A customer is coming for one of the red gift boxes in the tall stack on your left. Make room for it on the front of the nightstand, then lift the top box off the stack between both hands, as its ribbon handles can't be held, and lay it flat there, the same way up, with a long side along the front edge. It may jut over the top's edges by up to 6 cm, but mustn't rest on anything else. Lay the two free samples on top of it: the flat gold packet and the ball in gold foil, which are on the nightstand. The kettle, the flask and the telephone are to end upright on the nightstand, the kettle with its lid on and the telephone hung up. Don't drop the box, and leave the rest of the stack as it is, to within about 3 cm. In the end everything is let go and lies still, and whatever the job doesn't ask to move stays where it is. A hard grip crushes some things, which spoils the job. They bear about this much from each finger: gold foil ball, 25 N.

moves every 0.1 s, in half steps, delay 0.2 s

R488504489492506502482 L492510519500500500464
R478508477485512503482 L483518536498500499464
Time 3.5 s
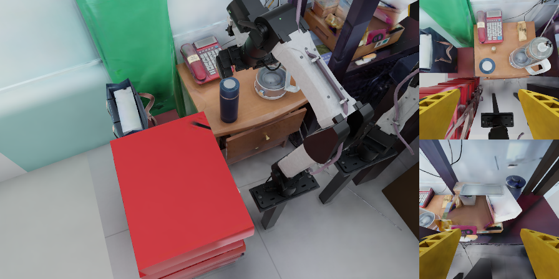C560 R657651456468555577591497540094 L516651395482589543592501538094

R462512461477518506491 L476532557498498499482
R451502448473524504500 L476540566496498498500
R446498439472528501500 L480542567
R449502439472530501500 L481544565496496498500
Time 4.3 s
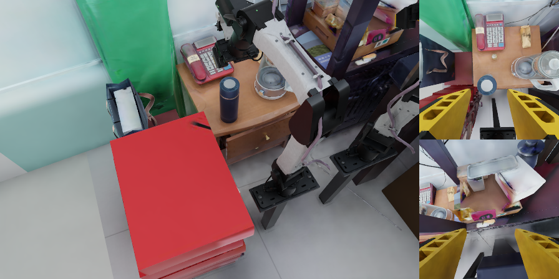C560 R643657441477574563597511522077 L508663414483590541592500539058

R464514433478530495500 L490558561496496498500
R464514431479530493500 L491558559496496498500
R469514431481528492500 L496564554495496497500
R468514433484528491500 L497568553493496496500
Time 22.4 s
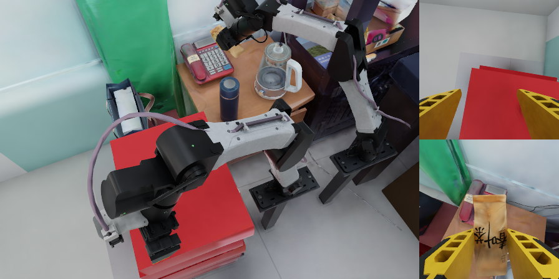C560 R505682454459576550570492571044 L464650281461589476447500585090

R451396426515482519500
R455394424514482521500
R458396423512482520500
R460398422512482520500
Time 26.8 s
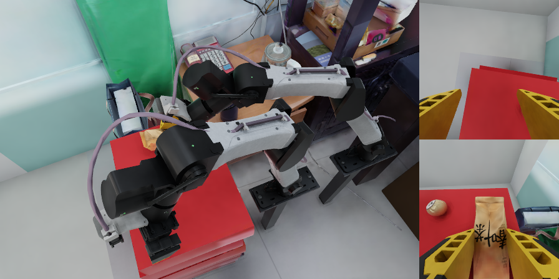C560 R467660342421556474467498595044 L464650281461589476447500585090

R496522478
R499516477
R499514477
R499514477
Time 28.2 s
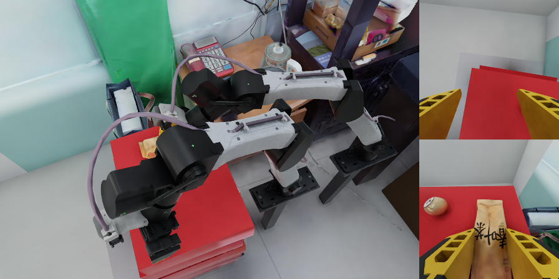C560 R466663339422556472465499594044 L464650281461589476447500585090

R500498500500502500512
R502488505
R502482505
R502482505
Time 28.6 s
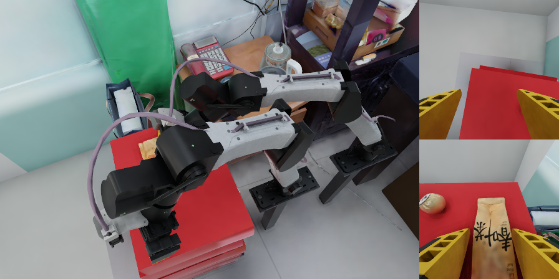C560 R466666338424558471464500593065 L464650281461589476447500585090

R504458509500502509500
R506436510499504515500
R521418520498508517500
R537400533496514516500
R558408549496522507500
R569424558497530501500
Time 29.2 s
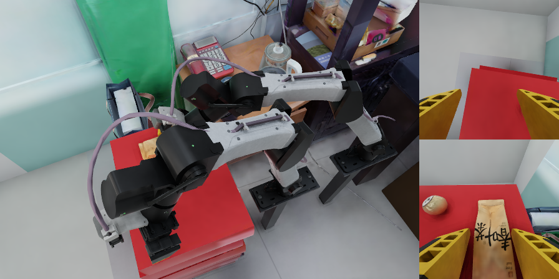C560 R467662338422556471465500594065 L464650281461589476447500585090

R578454567498536492500
R578474571498538487500
R577484573499538486500
R576484575499538488500
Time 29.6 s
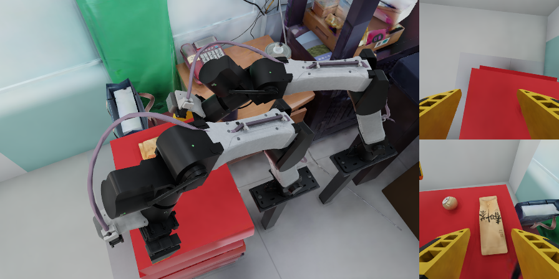C560 R478655343422559480476502597065 L464650281461589476447500585090

R577482573500538491500
R579482572501538494500
R579484572501538494500 L507494520500506500500
R581488573501536494500 L515486540500512500500
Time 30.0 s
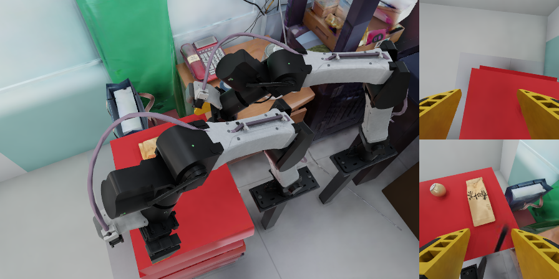C560 R490657351426566491492504600065 L464650281461589476447500585090

R579490572501534494500 L524480561500518500500
R579494572501534494500 L528474579498524499500
R578496571503532495500 L529478586498528499500
R578498569503532495500 L529482586498528499500
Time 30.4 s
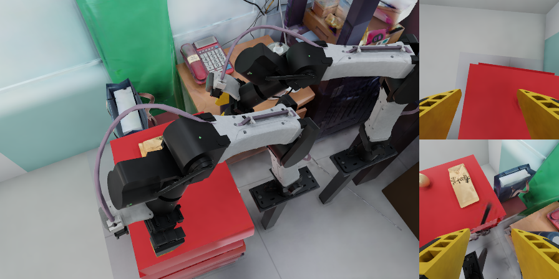C560 R502658360430571502506504600065 L467648287460589477452501588090

R578502569502530496500 L530490584501530498500
R578504567502530496500 L530492584501530498500
R578506567499530497500 L529496586501532498500
R577508564499528497500 L528498588501534498500
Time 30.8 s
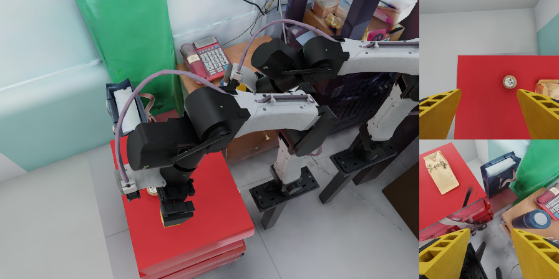C560 R513661368434574511519503598065 L472644300456588481464502593090

R577512564499528497500 L530500589503536499500
R577514564499526497500 L531502587504536497500
R576516561499526497500 L532504588504538497500
R576518561499526497500 L530506589504540497500
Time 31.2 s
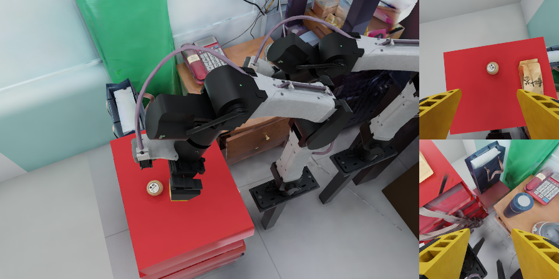C560 R525664377438576517531504595065 L477643313453588488480503598090

R576518557500526500500 L530510589503542499500
R578518558500526500500 L530512589504542497500
R576516557502526501500 L527512589503544499500
R574514556502526501500 L525512588504544500500
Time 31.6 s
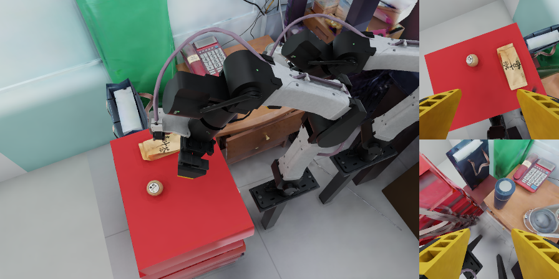C560 R536669385442578523542504591065 L482644326452588497499503600090

R574516553504526502500 L524514590504546500500
R574516553505526503500 L522512589504548500500
R574514553507526504500 L524512590504548500500
R574512556508528502500 L524514590504548500500
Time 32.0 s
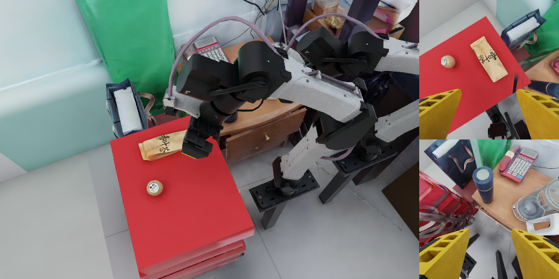C560 R548673393446578530553504584065 L486645340452587509522503598090

R574512556510528503500 L527516589505546498500
R575516554511528501500 L531516587505546498500
R572524552512524502500 L533516586504544500500
R566530554513522500500 L536516585506544501500
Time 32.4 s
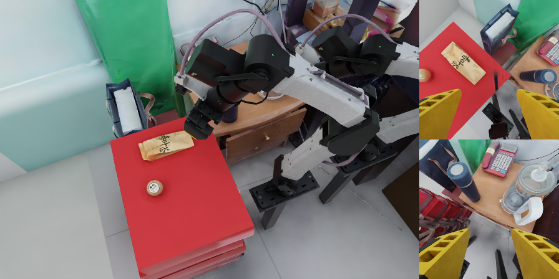C560 R559676401450577539566504575065 L490647354454586521545502590090

R559540555513518500500 L537518583506540501500
R551548553511512501500 L538520582504538500500
R541558547511504501500 L540522583504534500500
R530564541511498501500 L538524582504528500500
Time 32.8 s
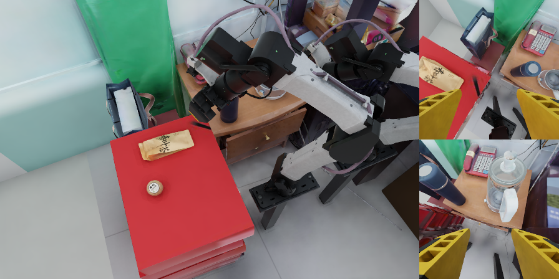C560 R569683411454573551575502566065 L495649367457585532563502577090

R523568537512492502500 L534526577506520501500
R522568535512488502500 L531530573506514501500
R516546517509488500500 L530538566507510499500
R508524502504488497500 L530544562507508499500
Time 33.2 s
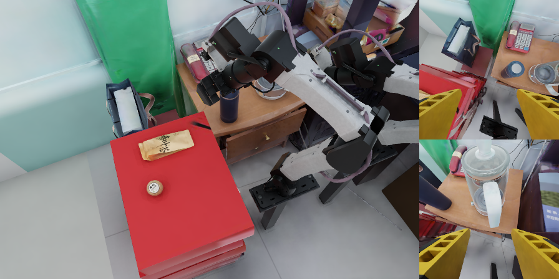C560 R573694420452567557577500564065 L501652382461581543576502565090

R499504497503490499500 L531556553505508498500
L532562547505508498500
L530572537504510500500
R505500503 L531574530504510500500
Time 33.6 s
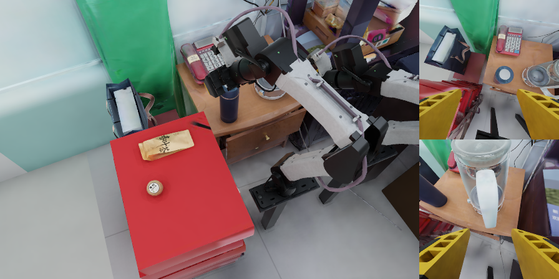C560 R573697419450567555574500567065 L505660392463578551581500559090

R504500502 L530574521503510499500
L525566513503510499500
R502496501 L520556509501508498500
L517538507499506497500
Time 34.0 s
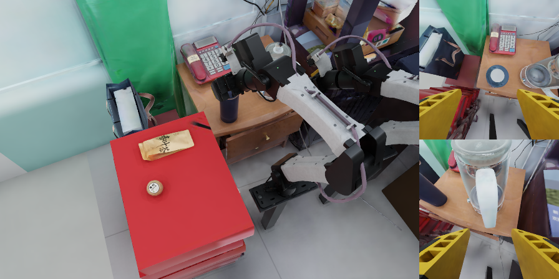C560 R574697420450567555573499568065 L509671397464575556584500554090

L515532506499506497500
L512528507501506498500
L513530505501506498500
L515528506501508498500
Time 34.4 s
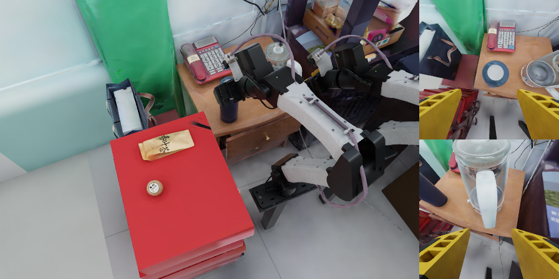C560 R574696420450567555573499568065 L510676397464574557585500553090

L515526506499508497500
L514524508499508497500
L516522509499510497500
L516522509501510498500
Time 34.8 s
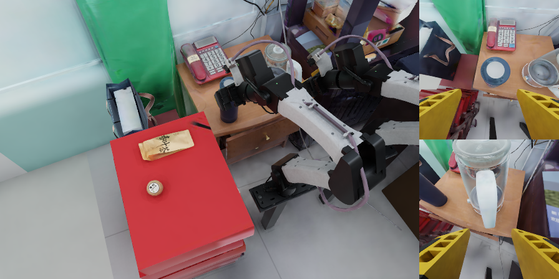C560 R574696420450567555573499568065 L511680397464573558585500553090

L516516509499508497500
L514512508499508497500
L512508507499508497500
L511508506499506497500
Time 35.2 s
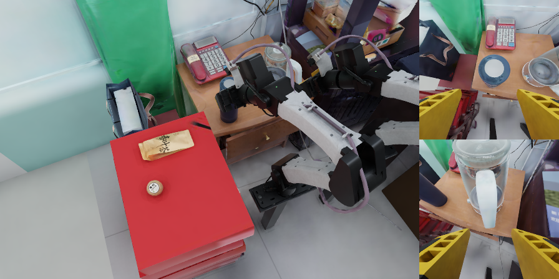C560 R574696420450567555573499568065 L512681397465573559586500551090

L511506506499506497500
L510506507499506497500
L508506506499506497500
L507506504
L504506502
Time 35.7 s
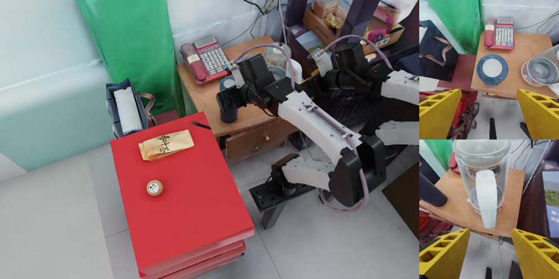C560 R574696420450567555573499568065 L512682397466573559587500550090

L501506503
hold
hold
hold
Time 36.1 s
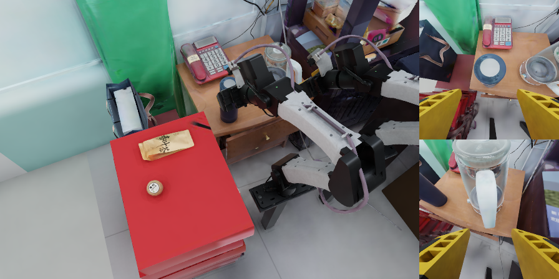C560 R574696420450567555573499568065 L513682398467573560587499549090

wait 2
R490512510502496501495 L493518517500500500495
R482520517502492501495 L487534529500500500495
R479530518500488500494 L487548532496498498494
R482534513496488498494 L489544524495496497494
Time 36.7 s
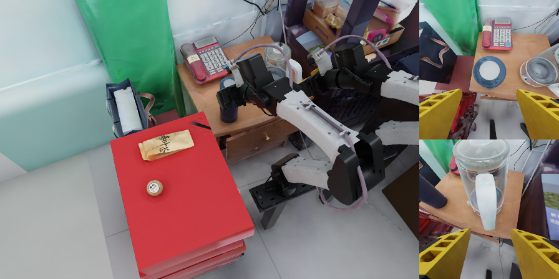C560 R573696422448564556573499568061 L512684401467572561588499548085

R486522506498490499494 L491526513498496499494
R486518504498490499494 L489518508498494499494
R486518506500490500494 L489516508498494499494
R487520507501490498494 L488518509498494499494
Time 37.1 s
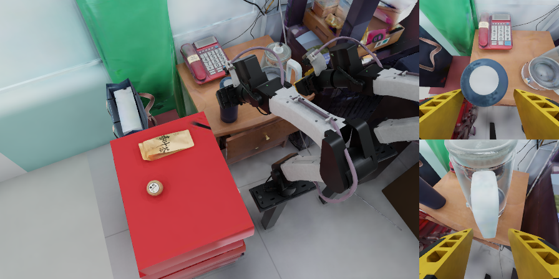C560 R570700424446564554570500571053 L511690405469573561589499546077

R488520505499490497494 L489518508498494499494
R491518504499492497494 L492518507498494499494
R490516506498492499494 L492518507498494499494
R488514505500492500494 L494518508498496499494
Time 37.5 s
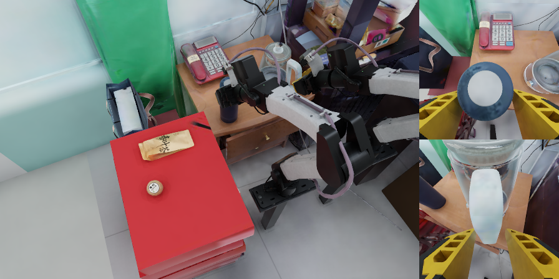C560 R569702426444564553568499573044 L509692407468573560588500547068

R489514503498492499494 L495518504499496497494
R493512501499494497494 L497512501499496497494
R496508500499496497494 L499512497497496496495
R497504501501498498494 L500512496497496496495
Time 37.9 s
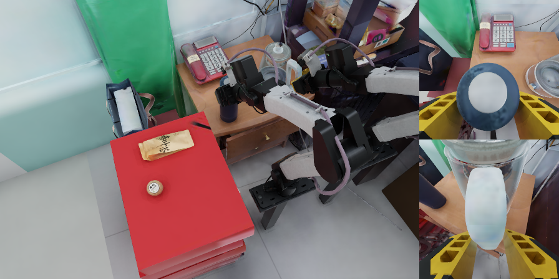C560 R568704426442564551566500575035 L509693409467572561588500547064

R497504501500498500494 L500512496497496496507
R497504501500498500494 L500512496497496496500
R498504499501498498494 L500512496495496497500
R500504500499500497494 L500512496
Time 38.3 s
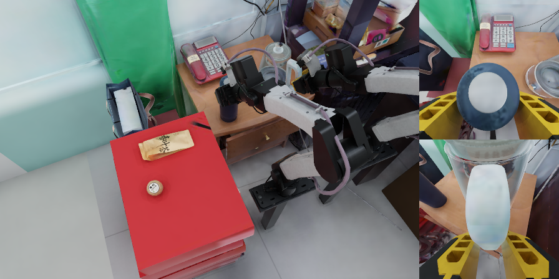C560 R567704426441563550565500576026 L508693409467572561588500548064

R502504501499500497495 L500512496
R502504501498500499495 L500512496
R500504500498500499507 L500512496
L500512496
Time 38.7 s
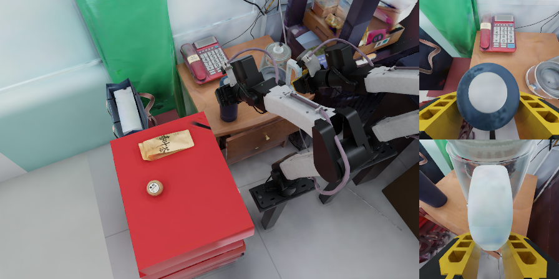C560 R567704426441563550565499576026 L508693409467572561588500548064

L500512496
L500512496
L500512496
L500512496
L500512496
R504496514501510498504 L500484504498500499504
R507488529505518498500 L499456511500502500500
R503488540505522498500 L498432521
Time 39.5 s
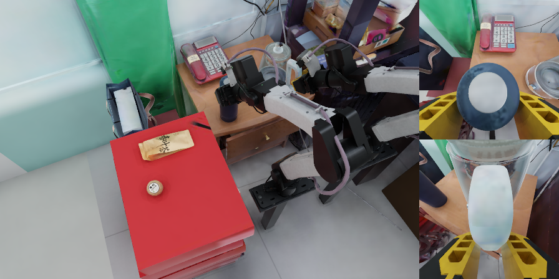C560 R567704426441563551565499576026 L508693409467572561587500548064

R503488549503530499500 L494408536505504503500
R502488560503536499500 L490392556512508507500
R501486566503542499500 L486376572519510510500
R501486573503546499500 L489384585519514510500
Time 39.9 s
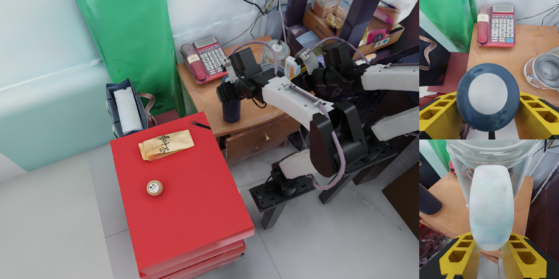C560 R566704431445563555569499572026 L510690411472579555588499547063

R503486579503548499500 L493398589518516509500
R504484582504546500500 L495414593516518509500
R504484582504544500500 L498418592516520509500
R502482581504540502500 L498418592518520509500
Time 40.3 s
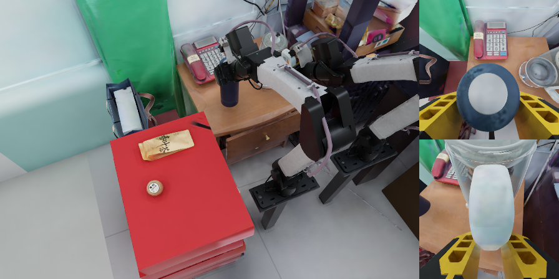C560 R563704441454564562580498561025 L509682423475578557591499542063

R498482580505536503500 L499416595518520509500
R497482578505530503500 L499418595518520509500
R500500500500500500500 L500500500500500500500
R500500500500500500500 L500500500500500500500
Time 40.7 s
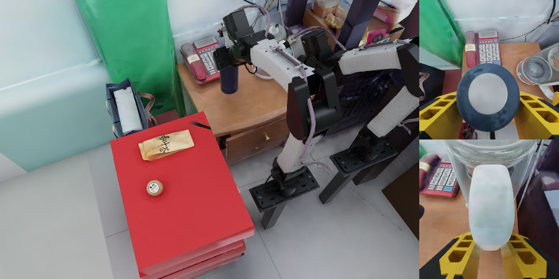C560 R561704449461564566585498552026 L509680437480578559594498534063

R508500486 L498492495
R506500489 L488450518514500508500
R506500489 L488442518516500509500
R506500489 L488442518516500509500
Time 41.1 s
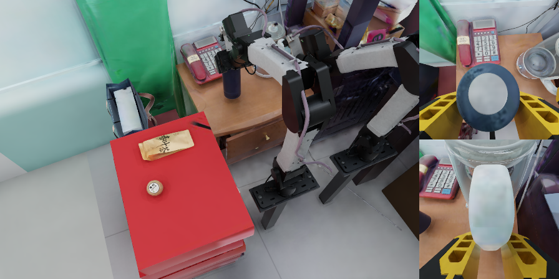C560 R561704451462564567586497551026 L510687434483583554594497534063

R506500489 L486442517516500509500
R506500489 L486442517516500509500
R505500491 L489446517514500508500
R503500495 L490456510512500507500
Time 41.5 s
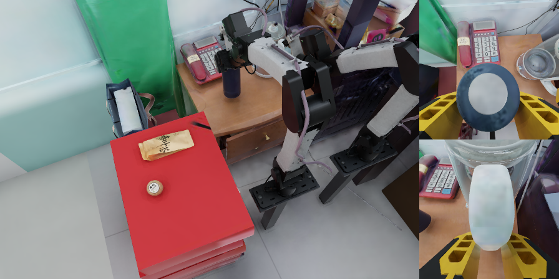C560 R561704450462564567586497551026 L510685435482581555594498534063

L494472503507498504500
L497482496
L497484496
L497486496
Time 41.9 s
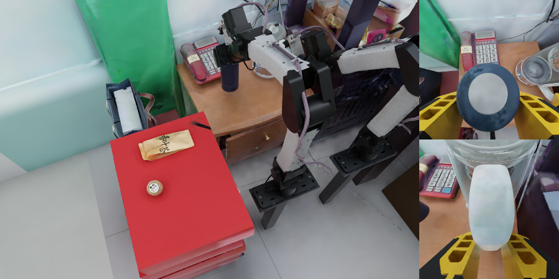C560 R561704450462564567586497551026 L509682437481579558594498534063

L499488497
L499494497
hold
hold
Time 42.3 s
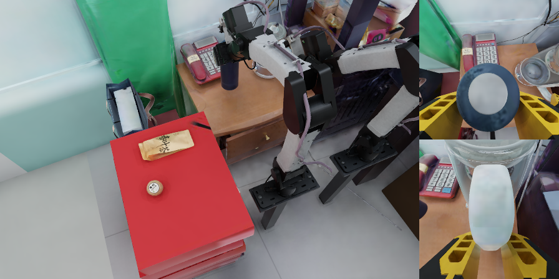C560 R562704450462564567586498551025 L509680437480578560594498534063

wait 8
R504504514501504498500
R510506528500508496500
R509506539500510496500
R503506549501512498500
